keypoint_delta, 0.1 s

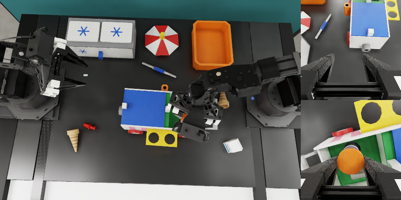R 128 657 113, -7 97 -25, -94 1 33, 42. L -186 560 223, 81 58 -3, -3 0 -100, 49. Camera 791, 1 97 26, 100 -1 0

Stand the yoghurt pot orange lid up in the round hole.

R498508500460499512539498484 L500500500500500495500500504
